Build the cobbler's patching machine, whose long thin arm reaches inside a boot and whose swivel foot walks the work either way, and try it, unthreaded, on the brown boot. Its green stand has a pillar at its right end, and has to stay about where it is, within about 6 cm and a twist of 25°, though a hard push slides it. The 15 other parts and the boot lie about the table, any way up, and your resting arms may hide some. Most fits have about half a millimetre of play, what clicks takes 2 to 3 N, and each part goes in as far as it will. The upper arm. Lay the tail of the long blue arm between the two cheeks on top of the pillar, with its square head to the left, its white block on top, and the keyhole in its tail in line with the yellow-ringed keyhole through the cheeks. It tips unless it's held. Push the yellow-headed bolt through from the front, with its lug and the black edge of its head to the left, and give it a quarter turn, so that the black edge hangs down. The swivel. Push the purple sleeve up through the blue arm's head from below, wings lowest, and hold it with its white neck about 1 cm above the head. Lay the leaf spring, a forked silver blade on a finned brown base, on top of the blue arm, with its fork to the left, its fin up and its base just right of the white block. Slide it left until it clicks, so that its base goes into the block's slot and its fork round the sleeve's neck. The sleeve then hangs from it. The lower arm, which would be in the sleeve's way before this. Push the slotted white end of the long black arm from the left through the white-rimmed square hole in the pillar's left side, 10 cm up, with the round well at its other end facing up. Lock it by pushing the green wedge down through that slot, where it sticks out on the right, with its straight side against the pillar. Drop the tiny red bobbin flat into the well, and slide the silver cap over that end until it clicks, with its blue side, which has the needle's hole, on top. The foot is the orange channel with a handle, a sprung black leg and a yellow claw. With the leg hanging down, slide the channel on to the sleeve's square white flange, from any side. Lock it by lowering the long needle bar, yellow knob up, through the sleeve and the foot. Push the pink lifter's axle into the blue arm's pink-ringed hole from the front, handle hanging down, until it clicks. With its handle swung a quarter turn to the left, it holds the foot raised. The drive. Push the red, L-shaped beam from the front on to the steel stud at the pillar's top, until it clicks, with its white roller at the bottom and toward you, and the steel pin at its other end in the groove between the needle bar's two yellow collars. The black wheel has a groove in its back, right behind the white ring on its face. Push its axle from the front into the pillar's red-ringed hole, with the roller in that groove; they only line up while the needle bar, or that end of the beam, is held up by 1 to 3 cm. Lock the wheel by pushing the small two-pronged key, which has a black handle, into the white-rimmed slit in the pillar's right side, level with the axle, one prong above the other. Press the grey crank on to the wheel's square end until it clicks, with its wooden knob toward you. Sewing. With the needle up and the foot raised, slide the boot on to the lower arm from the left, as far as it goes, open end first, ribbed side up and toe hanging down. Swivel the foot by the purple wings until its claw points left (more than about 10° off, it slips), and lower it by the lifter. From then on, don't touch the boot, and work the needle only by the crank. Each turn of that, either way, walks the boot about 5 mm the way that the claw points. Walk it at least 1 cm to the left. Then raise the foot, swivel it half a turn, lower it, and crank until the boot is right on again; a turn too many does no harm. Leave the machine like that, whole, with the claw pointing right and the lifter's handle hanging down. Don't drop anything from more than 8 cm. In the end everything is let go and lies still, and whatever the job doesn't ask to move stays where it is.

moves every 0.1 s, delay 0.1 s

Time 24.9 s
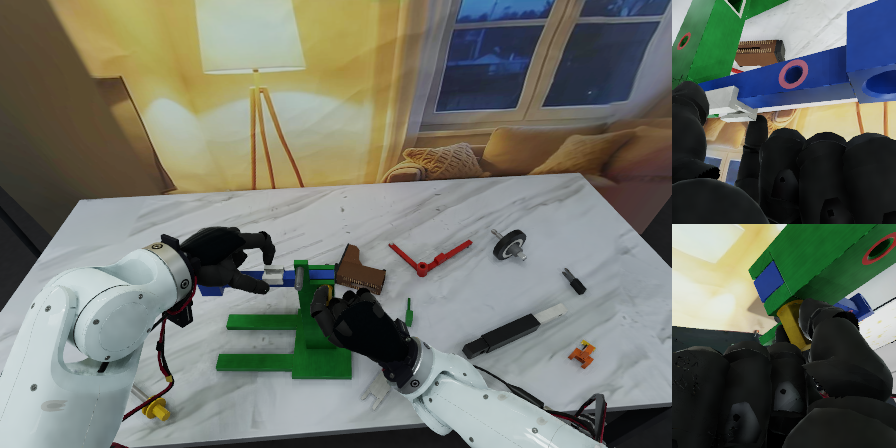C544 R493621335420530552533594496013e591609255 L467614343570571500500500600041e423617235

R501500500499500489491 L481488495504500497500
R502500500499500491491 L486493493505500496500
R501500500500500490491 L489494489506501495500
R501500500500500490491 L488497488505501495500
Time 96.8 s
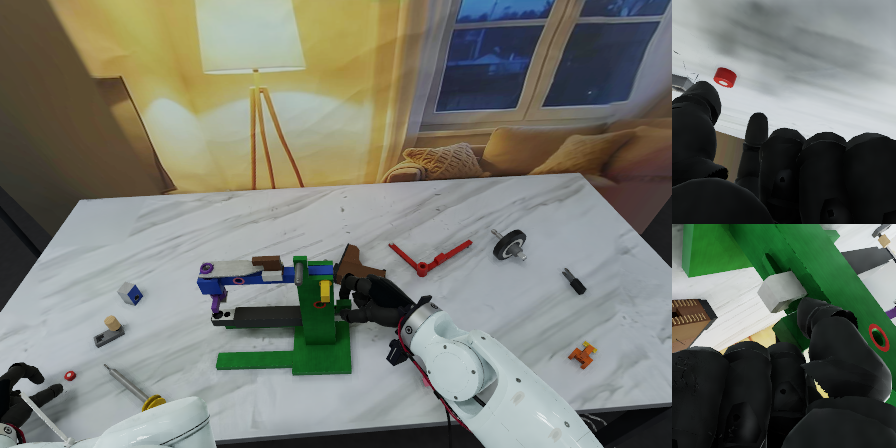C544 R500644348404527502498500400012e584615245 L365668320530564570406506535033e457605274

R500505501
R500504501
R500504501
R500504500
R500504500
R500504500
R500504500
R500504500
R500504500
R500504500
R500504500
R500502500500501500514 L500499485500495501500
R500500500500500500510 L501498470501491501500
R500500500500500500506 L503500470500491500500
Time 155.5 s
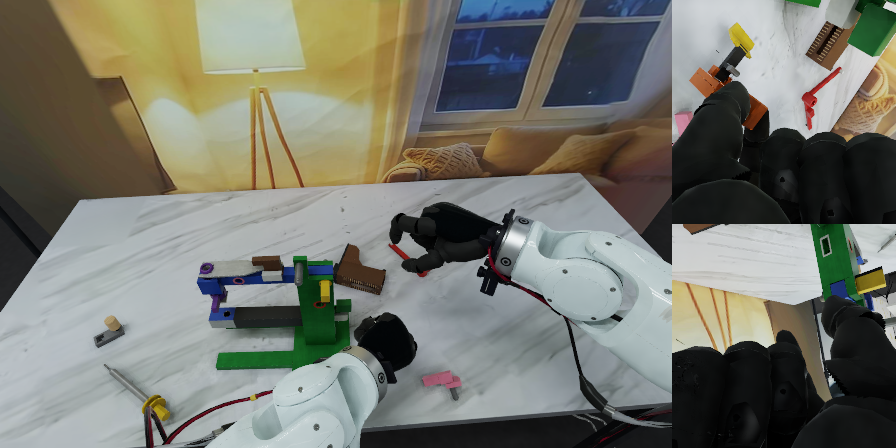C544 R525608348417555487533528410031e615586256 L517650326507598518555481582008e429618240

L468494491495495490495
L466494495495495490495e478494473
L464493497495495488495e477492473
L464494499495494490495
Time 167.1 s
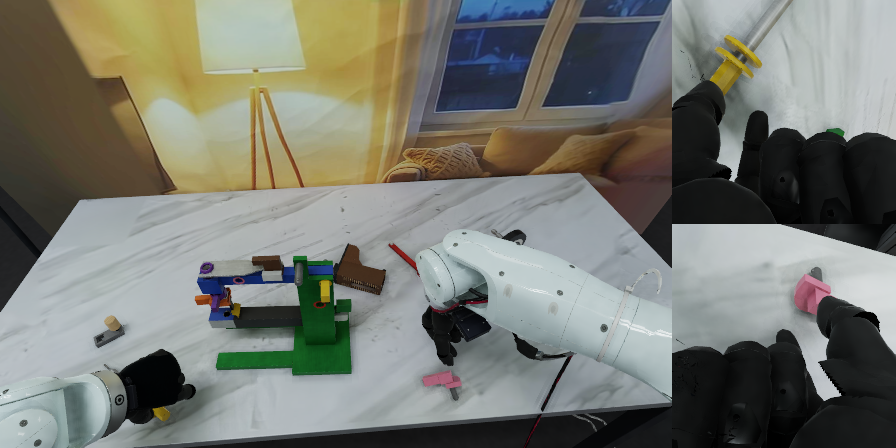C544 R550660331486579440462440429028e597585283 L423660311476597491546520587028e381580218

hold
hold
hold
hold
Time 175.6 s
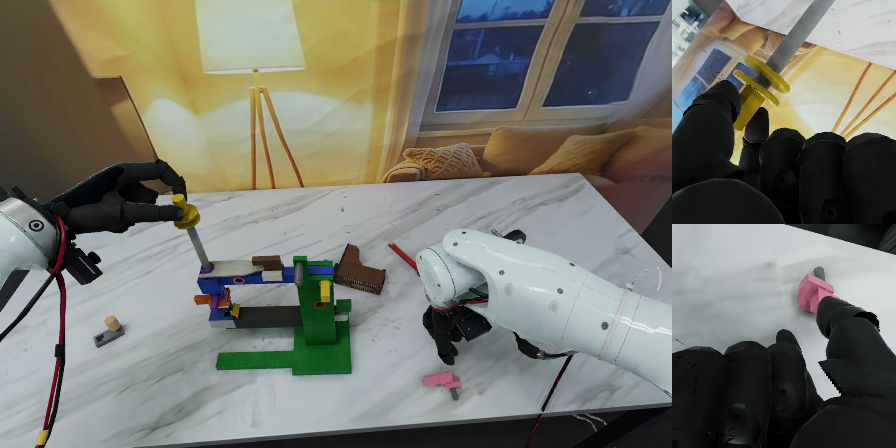C544 R550660331486579441462440429028e597584284 L446583347596524511486509599015e373548237

L500527499
L500527499
L500528499
L500528499
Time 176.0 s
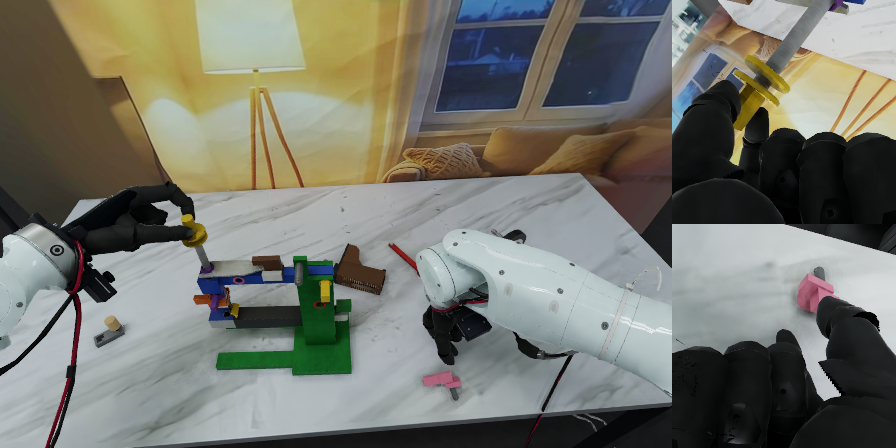C544 R550660331486579441462440429028e597584284 L446593347596524511486509599015e374543243

L500525500e504498515
L500517500e502501509
L500513500
L500511500
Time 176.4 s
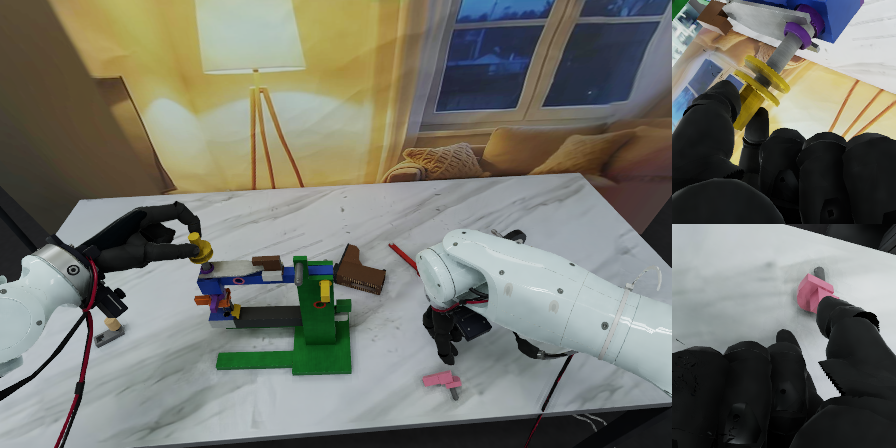C544 R550660331486579441462440429028e597584284 L446600346596525511486510598015e375542248

L500511500
L500509501
L500508501
L500504501
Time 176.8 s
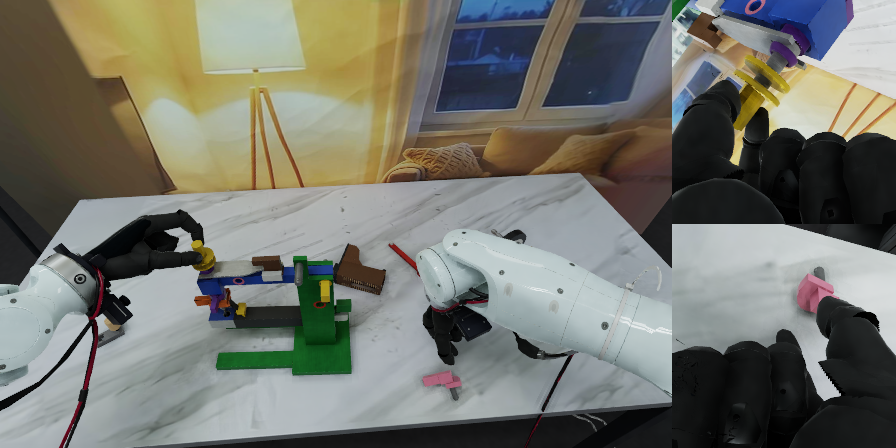C544 R550660331486579441462440429028e597584284 L446604346596525511486510598015e376541251

L501504500
L501506501
L500506501
L500503501
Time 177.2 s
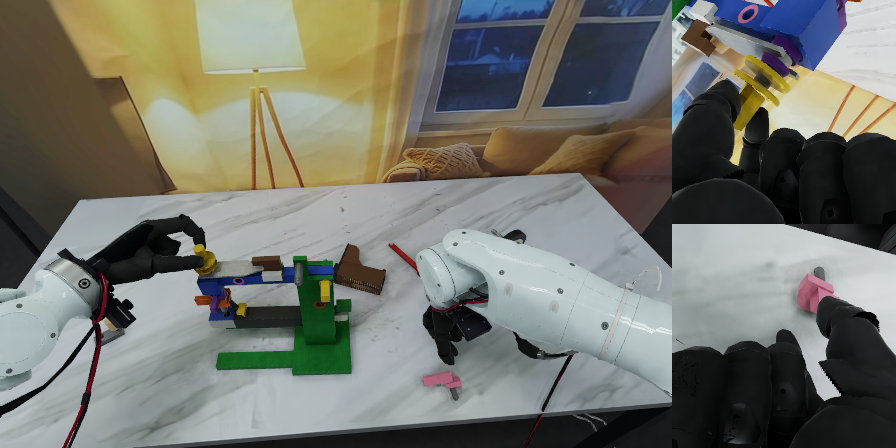C544 R550660331486579441462440429028e597584284 L446607346596525511486511598015e376541253

hold
hold
hold
R499507495 L500500500500500500514
R498514490499501499500 L500500500500500500508
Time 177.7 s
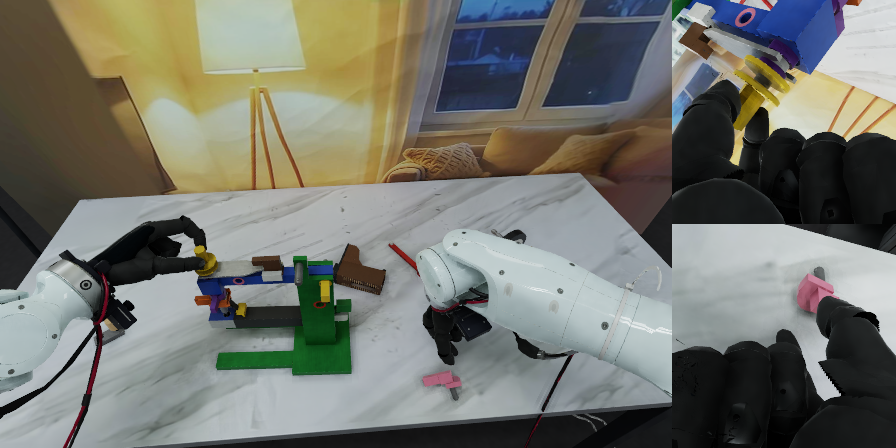C544 R550660331486579441462440429028e597584283 L446607346596525511486510598015e377541254

R498517487 L498503499500500500516
R497515489 L495506499500500500511
R497513490 L482502498500500500507
R497512490 L471496497
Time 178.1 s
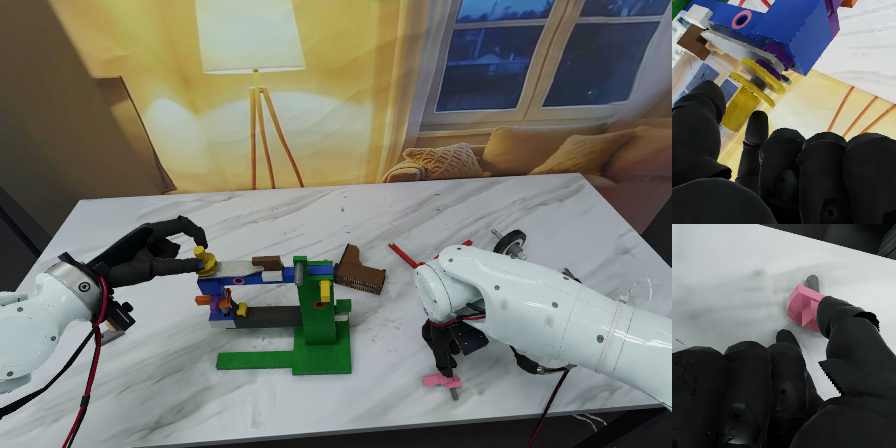C544 R550665327486579440461440430028e597586282 L445608346596525510487510599028e376542252

R495508494500500500489 L463490495
R494505497500500500489e497498504 L464487492502499500500
R494504500500499500495e497497506 L467486492
R497502501500499500495 L468485491503499499500
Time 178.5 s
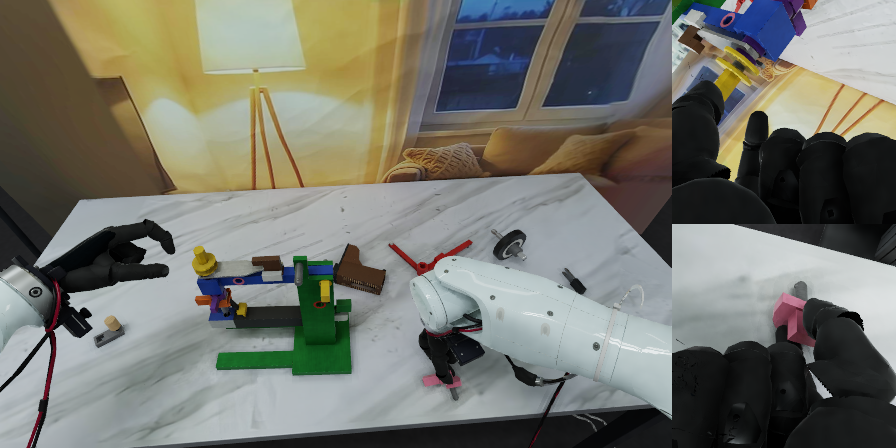C544 R548669325486579440461440430016e597587282 L431605341596527509488511599029e374551235

R498501501500500500495 L467483489504499498500
R498501500 L465483488504499498500e506525463
R498500500 L477489492503499499500e503508480
R498500500500499500491 L488511492504500501500
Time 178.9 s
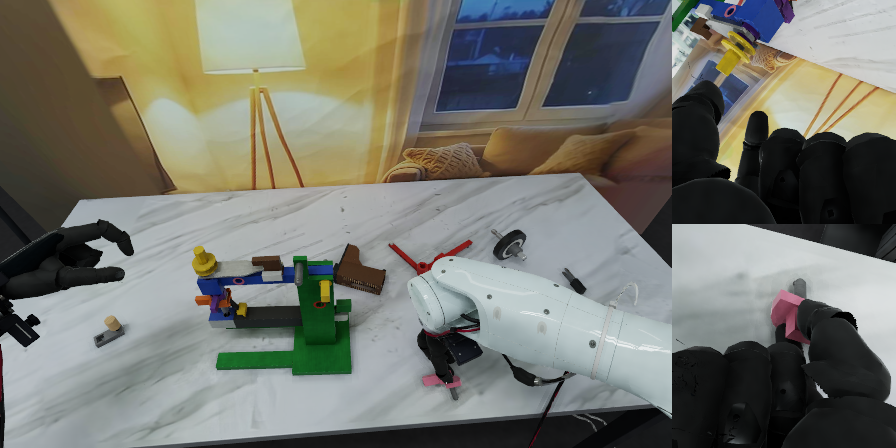C544 R548669325486579440461440430011e596586283 L421600337596525510489506599029e375562222

R499500500500499500491 L495529490506502501500
R499500500500499500493 L496529491503502501500
R499489500500500500493 L505528497502502501500
R499478500500500500493 L512525502503501500500
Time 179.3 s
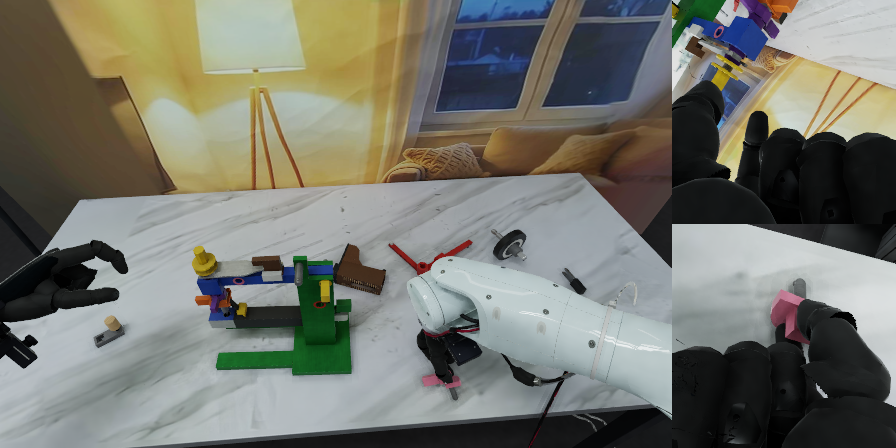C544 R547668325486579440461440430011e596586283 L419608334596525511490497599029e374560225

R500483502 L512523499e500453561
R501484502 L511520502501501501500e507452572
R505476496499493500493e510482503 L511521504503501502500e511453581
R508466494498487500493e515475503 L512527505504501502500e516457589
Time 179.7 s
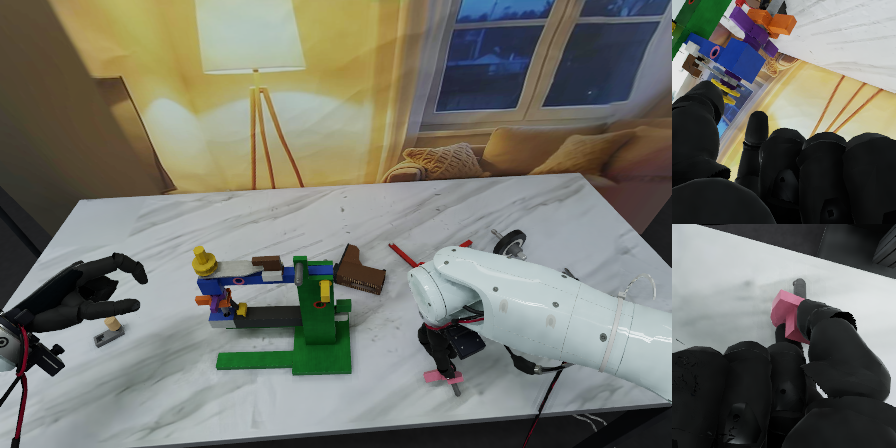C544 R547660324488578439464439429011e599582284 L423616334596525509492497600029e373558233

R507477497499490499493 L511521505504501502500e516456585
R507484496499489499493 L509515504503502501500e515454581
R509483490497484499493 L507508504502502501500e514451576
R509479490498481499493 L504504503e513450571
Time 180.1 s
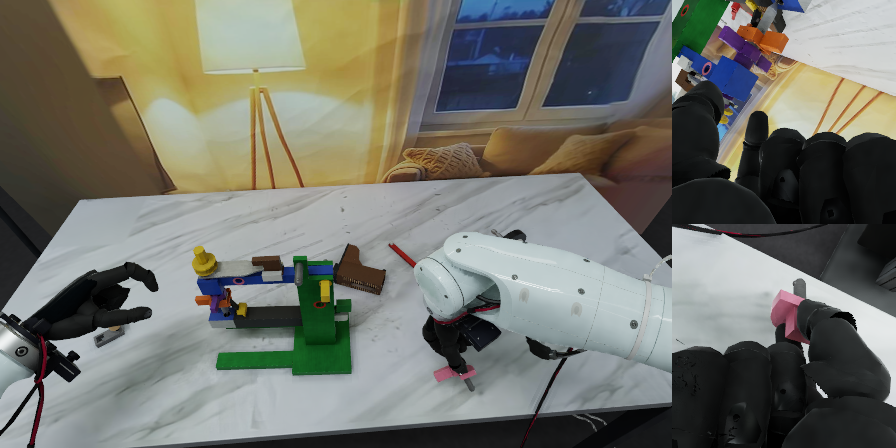C544 R551651322502576435477437426011e603576284 L425621335596526509492495600029e374559237

R507480491499481500493 L502500503e513451565
R502481493500481500493e509481500 L501499502e513452561
R497482494502481499493e506481503 L502499501e512453559
R491483497505481499493 Le512453559
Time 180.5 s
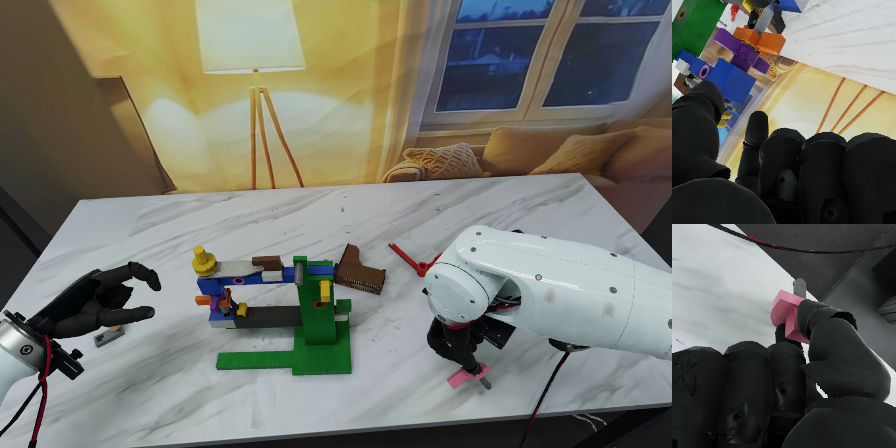C544 R552645319517576437495437423011e606571283 L425621335596527508493494600029e374559239

R486485497506481500493 Le512453559
R481486498507481500493 Le512453559
R477487500508482501493 Le512453559
R473489500508482501493 Le512452559
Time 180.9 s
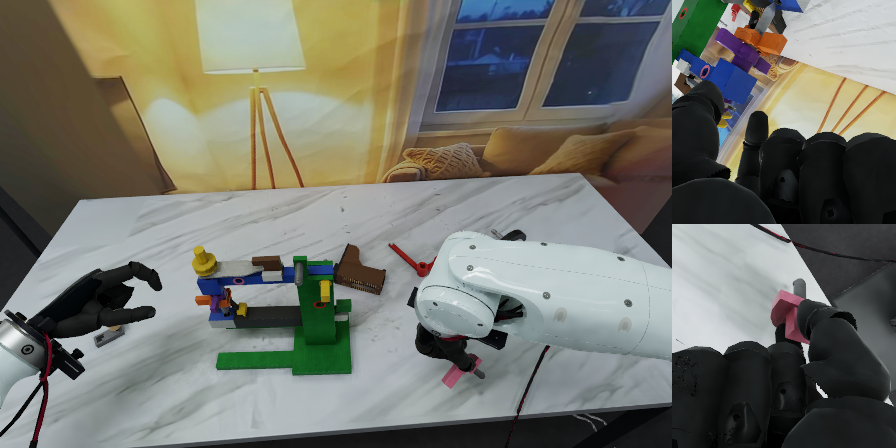C544 R546639318533581451516444419011e606568285 L426621335596526508493494600029e374559239

R473489500509482501493e492490511 Le512452559
R473489500509482501493e492489512 Le512452559
R475488501509482500493 Le512452559
R474489500509482501493 Le512452559
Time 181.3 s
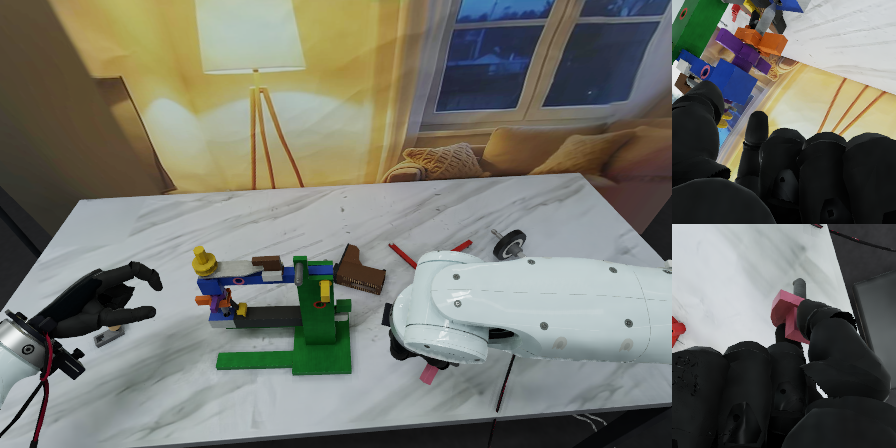C544 R534634318542587474540456419011e602565289 L426621335596526508493494600029e374559239

R473489499509482501493 Le512452559
R474489499508482501493 Le512452559
R474489500508482501493 Le512452559
R475489500509482500493 Le512452559
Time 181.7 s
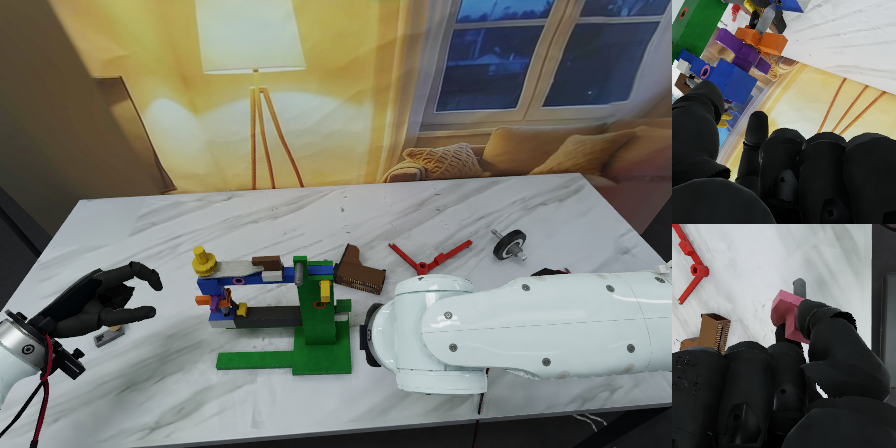C544 R525630318544589493558466426011e599564291 L426621335596526508493494600029e374559239

R474490499509482500493 Le512452559
R474490499508482501493 Le512452559
R474489500508482501493 Le512452559
R475489500509483501493 Le512452559
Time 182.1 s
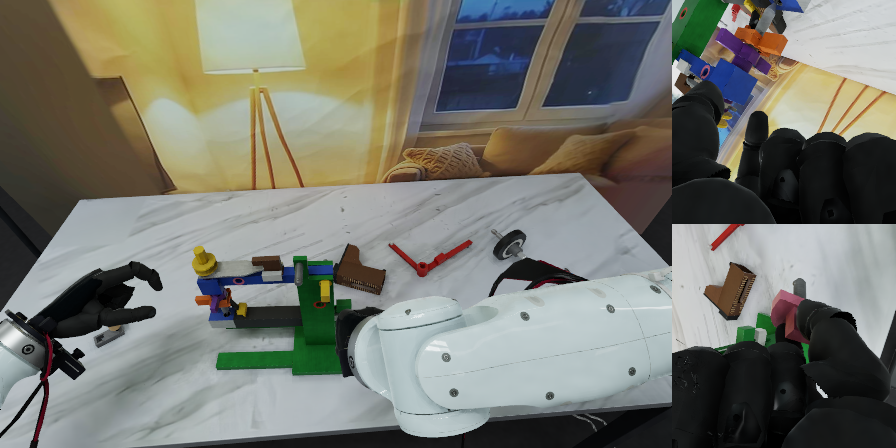C544 R513625319541589519577476441011e596563294 L426621335596526508493494600029e374559239

R474490500509483501493 Le512452559
R475490499508482500493 Le512452559
R475489500509482500493 Le512452559
R475489501509483500493 Le512452559
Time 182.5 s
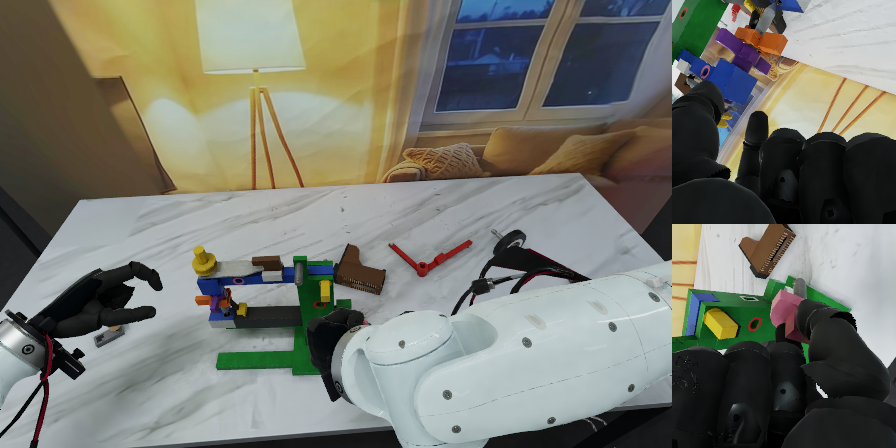C544 R504622319534586537589483457011e594562296 L426621335596526508493494600029e374559239

R476490500508483500493 Le512452559
R476490500509482501493 Le512452559
R476490501509483501493 Le512452559
R476491500508483500493 Le512452559
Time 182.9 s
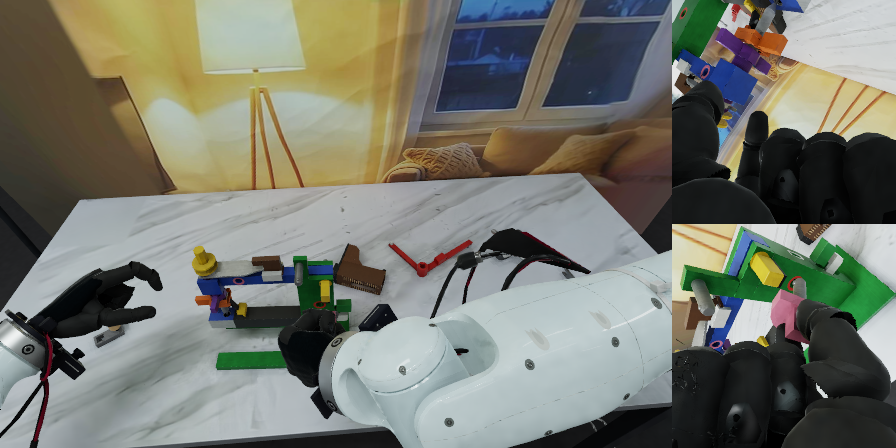C544 R494617318520581555597489479011e592559298 L426621335596526508493494600029e374559239

R476490502509483500493 Le512452559
R477490503509483500493 Le512452559
R477490502509483500493 Le512452559
R476490503509484500493 Le512452559
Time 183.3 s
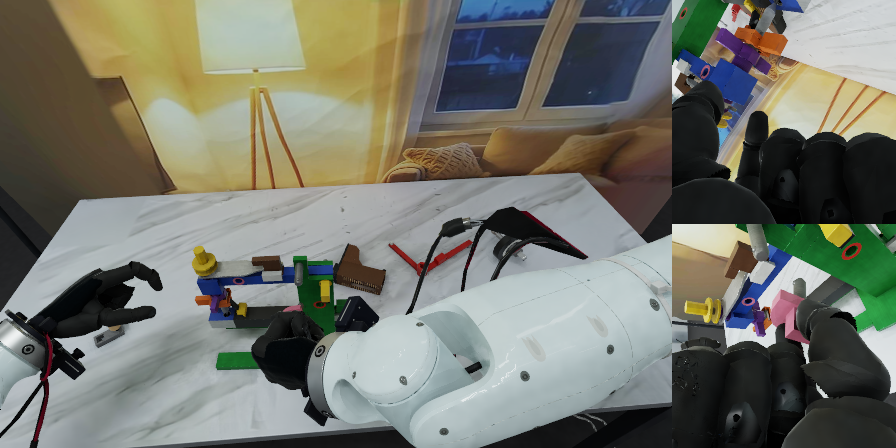C544 R483613318504573568600492504011e590556299 L426621335596526508493494600029e374559239

R475491504509484500493e494496504 Le512452559
R472498509510489502493e486506507 Le512452559
R470506513511495504493 Le512452559
R473511510508497503493 Le512452559
